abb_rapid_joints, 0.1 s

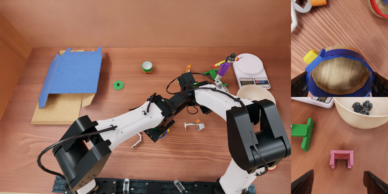R joints 19 111 67 -42 49 85, 367 -264 82, 28 -70 -65, -93 -36 -1, 62. L joints -50 110 77 -56 0 -95, 227 -15 72, 1 -1 -100, 72 -70 1, 69. Camera 49 6 752, 44 5 -90, 3 -100 -4
T_ROB_R: MoveAbsJ [19.0,111.5,66.8,-41.6,48.6,85.3], vmax, fine, tool0;
T_ROB_R: g_MoveTo 61.7;
T_ROB_L: MoveAbsJ [-50.2,109.6,76.8,-56.4,0.2,-95.1], vmax, fine, tool0;
T_ROB_L: g_MoveTo 69.3;

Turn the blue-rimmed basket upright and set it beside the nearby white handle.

T_ROB_R: MoveAbsJ [18.9,111.6,66.6,-41.8,49.1,85.2], vmax, fine, tool0;
T_ROB_R: g_MoveTo 60.9;
T_ROB_L: MoveAbsJ [-50.0,109.5,76.2,-56.3,0.1,-95.0], vmax, fine, tool0;
T_ROB_L: g_MoveTo 59.2;
